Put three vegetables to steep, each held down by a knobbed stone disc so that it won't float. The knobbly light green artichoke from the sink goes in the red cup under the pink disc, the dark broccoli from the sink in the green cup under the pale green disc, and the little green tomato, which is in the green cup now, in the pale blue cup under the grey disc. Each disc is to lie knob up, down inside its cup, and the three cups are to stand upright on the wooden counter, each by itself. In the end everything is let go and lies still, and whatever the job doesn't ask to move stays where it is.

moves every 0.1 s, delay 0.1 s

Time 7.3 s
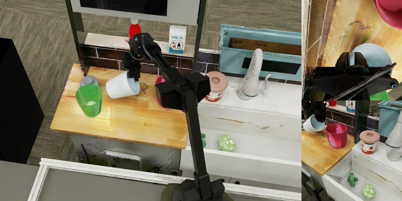C554 R483717431489599511529514405010

R495491503509482466492
R495494503509484465492
R495497503509487465492
R495500504510490465492
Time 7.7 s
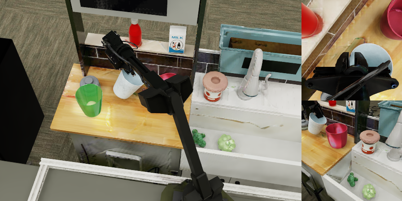C554 R483714433534590526554504416010

R496505504508492469492
R496506503507494474492
R499509501504497483492
R500510501502498490492
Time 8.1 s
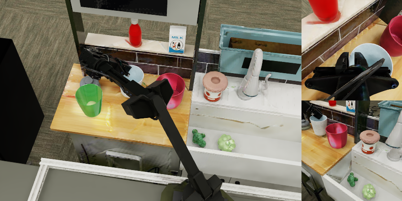C554 R481717434560570538561491421010

R502506501501500494492
R503504501501501497492
R504503501501501498516
R504502501500501498516
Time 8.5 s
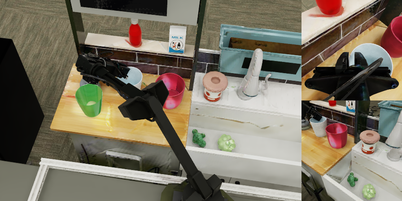C554 R480718434563567540561490421013

R504502501500501498511
R504500501
R504498502
R504497502
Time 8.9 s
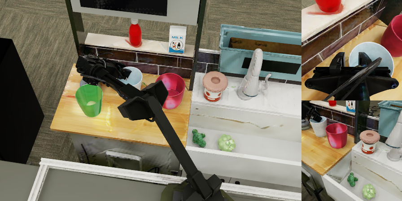C554 R480719434563566540560490421024

R503499501
R502499501
hold
hold
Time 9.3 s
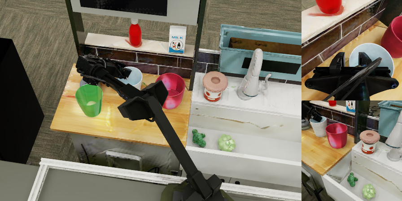C554 R481719435564566540560490421024

hold
R499487499
R497476497
R494475492501501502500
R491477488503503505500
R479486470504504507500
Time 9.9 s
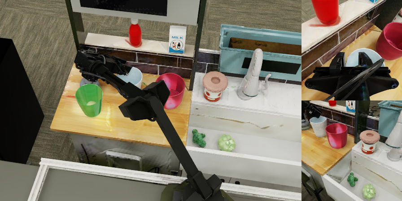C554 R480710433565565539558491419024

R468493455505505509500
R461496446505506510500
R457496444507507512500
R463498453505505510500
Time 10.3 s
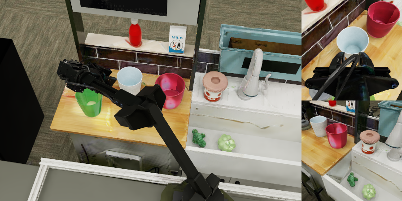C554 R467709415559570539548509413024

R469501461503502507500
R479505471501501504500
R486508478500501502500
R493508485499502501500
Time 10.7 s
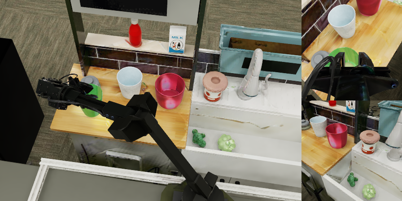C554 R458709404555573541544517412024

R497507491499503500500
R499505495
R499503497
R499502497
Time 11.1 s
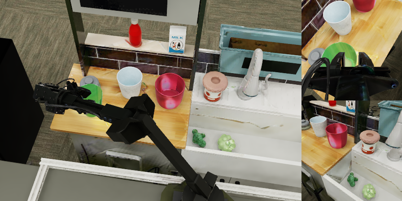C554 R457711402556573540542517411024

R499502497
R499502497
R499502498
hold
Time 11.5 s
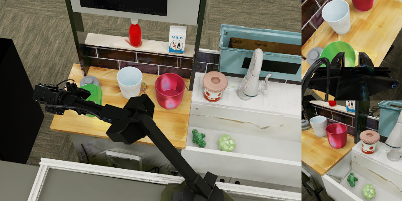C554 R457711401556573539542516411024

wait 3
R505508505
R510516510501499500500
R511518509
R509515507
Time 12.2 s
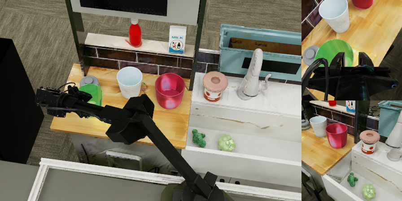C554 R458715401556573539543515411024

R507509507
R506506507
R504503505500500500477
R502501505501500500477
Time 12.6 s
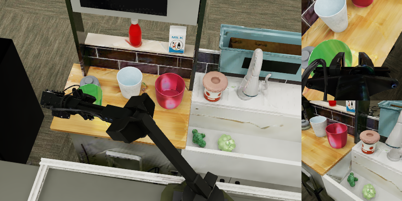C554 R460718402556573539543515411011

R501500505501500501490
R502500504500500500494
R502501504500500500494
R502500504501500500494
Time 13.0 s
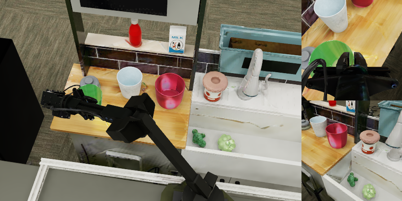C554 R460718402556573539543514411008

R501500504
R501501503
R501501502
hold
hold
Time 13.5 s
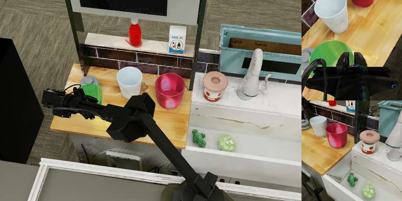C554 R460718403556573539542515411008

hold
R496493499498502506494
R492486497495503512494
R489489493491508522494
R486493491489510529494
R487495492490510532494
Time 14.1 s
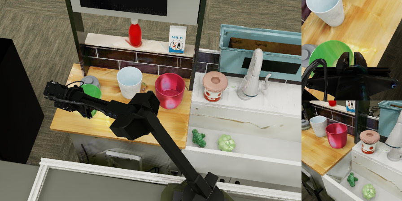C554 R457718401543586528533513407008

R490496494490510532494
R494498495491509532494
R495500496492508532494
R499503496492507531494
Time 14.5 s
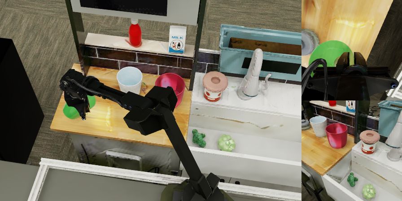C554 R452720399495599510514510401008

R500505498493506531494
R503506498494505527494
R504506500496505524494
R504507500496504520494
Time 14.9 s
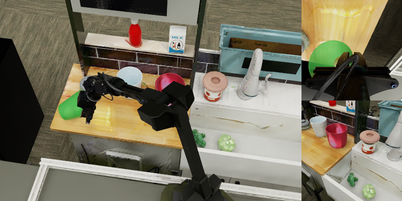C554 R451724397455589502506505400008

R505507500495504518494
R504504500496503519494
R505503499496503518494
R506503500495502519494
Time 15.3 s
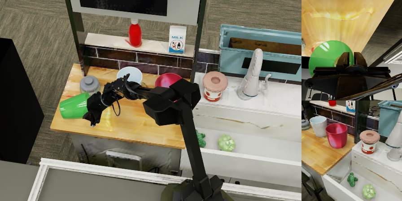C554 R453726398433574501502502400008

R505500501495502522494
R506499500495502521494
R506499500496501519494
R505498501496501519494
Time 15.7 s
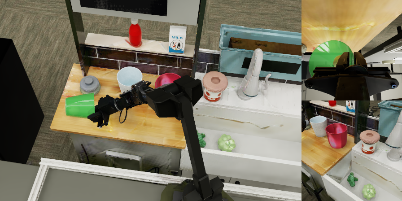C554 R455727398415552497502498400008

R505497502496501519494
R504498501497501515494
R504498502498502512494
R502498500499501508494
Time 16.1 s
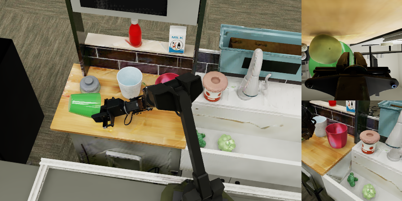C554 R457727398406533496502494400008

R501498500499501506494
R500497500499500504494
R499497500
R499497500
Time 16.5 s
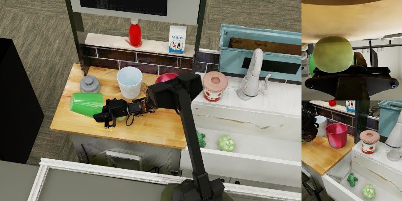C554 R457727399404529496502494400008

R498497499
R498497499
R499497500
R499498499
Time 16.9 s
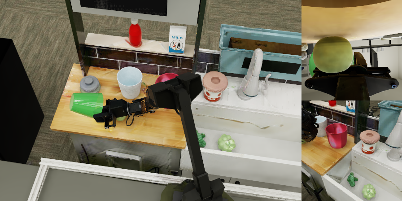C554 R457727398404528496503494400008

hold
hold
hold
R494493499501496498494
R489488497502491496494
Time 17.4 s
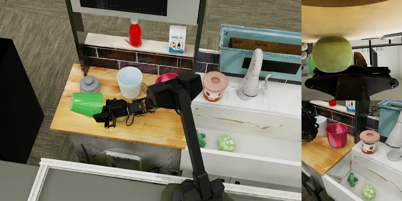C554 R457727398404528495503491400008

R491487498505483488494
R495486499509477482494
R498487500513478478494
R499488502516480475494
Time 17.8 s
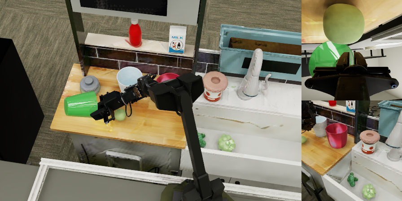C554 R457723397419551472529493405008

R498488502519482472494
R497488502521484472494
R496488501523485473494
R497489500524486472494
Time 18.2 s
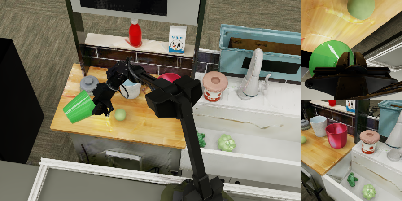C554 R459720398457586474549498413008

R496490500525488472494
R495489501527489473494
R495491500528489475494
R496493498528489475494
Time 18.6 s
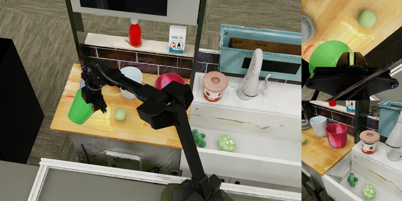C554 R460718400499600507561506421008

R496495498529489476494
R496497497529489477494
R496499497525490481494
R497504496520490484494
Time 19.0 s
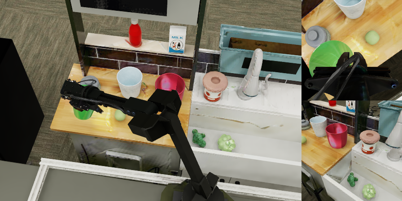C554 R460715401526584547573515433008

R497507497513492489494
R496508498508494494494
R498507499504497497494
R498507499
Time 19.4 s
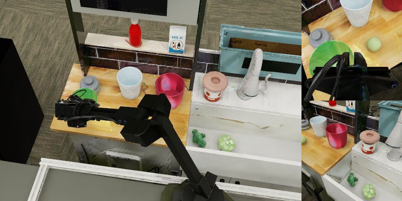C554 R460718401532574559578514439007

R498504500501499500518
R498502499501499500518
R498502499501498500513
R498500499
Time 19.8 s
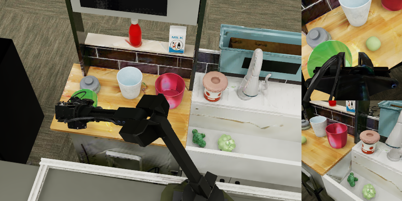C554 R460719401533574559578514439024

R498499500
R497499500
hold
hold
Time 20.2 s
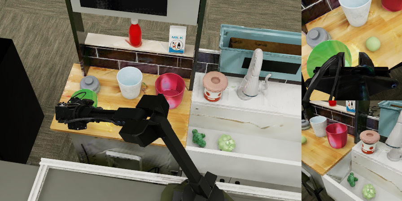C554 R460719401533574559578514439024

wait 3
R498487498
R496475496
R498476496499503504500
R500480499499506508500
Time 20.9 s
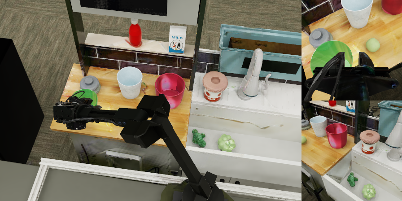C554 R458713400531573560579516440024

R510490500496515515524
R517497501494523523524
R521498504493529525513
R525500507492532524500
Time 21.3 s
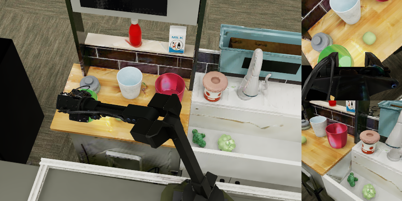C554 R462712398524585547554529421048

R521503506493532524500
R519505505493533523500
R516507505492534522500
R516509505491534520500
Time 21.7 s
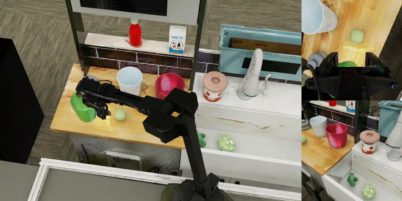C554 R468715399511595529502529404048

R517512505491534517500
R518514505491534515500
R515514504491529512500
R514513504492524509500
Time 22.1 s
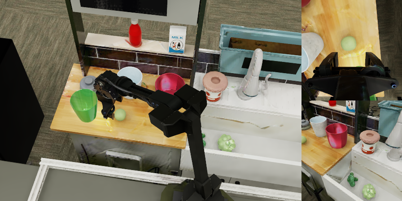C554 R474720400499599515456513411048

R510510503494518506500
R507510502495513504500
R503507502497509503500
R503506501497506502500
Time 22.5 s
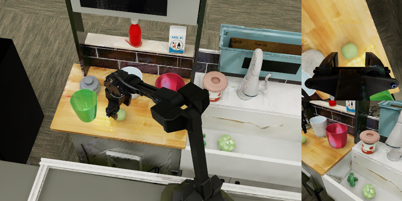C554 R476723401495599510440505420048

R502503501498504502500
R502502501
hold
hold
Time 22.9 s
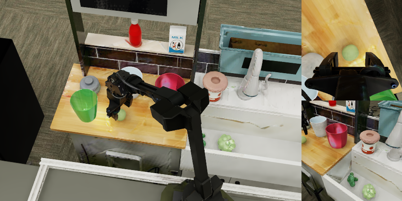C554 R476724401494599509438504422048

hold
hold
hold
hold
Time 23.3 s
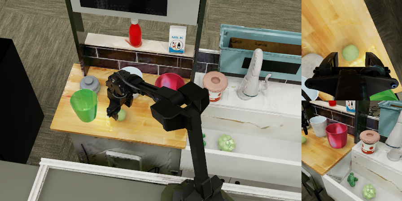C554 R477724401494599509437503422048

hold
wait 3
R497509502
R495518504
R496518503
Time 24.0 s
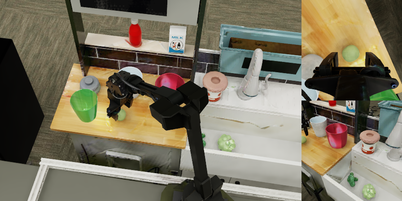C554 R476728402494599508437503423048

R497514502
R496509502
R497506501
R498502501
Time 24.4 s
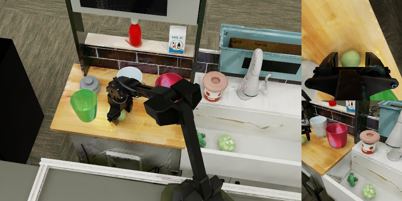C554 R476733402495600507437502423048

R498499501
R497498501
R498498501
R498499501
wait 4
R500500500500500500460
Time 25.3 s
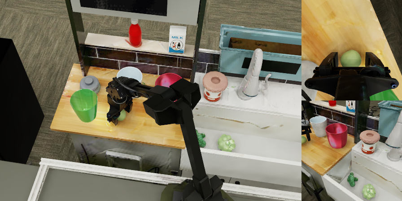C554 R476733403494600508437502423048

R500500500500501500460
R500501499500500500467
R500500500500499500468
R501500500500500500468
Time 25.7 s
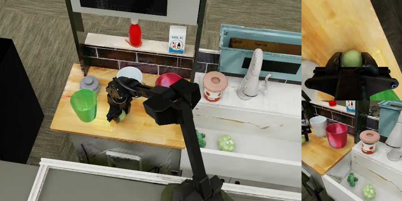C554 R476733403494599508436502423033

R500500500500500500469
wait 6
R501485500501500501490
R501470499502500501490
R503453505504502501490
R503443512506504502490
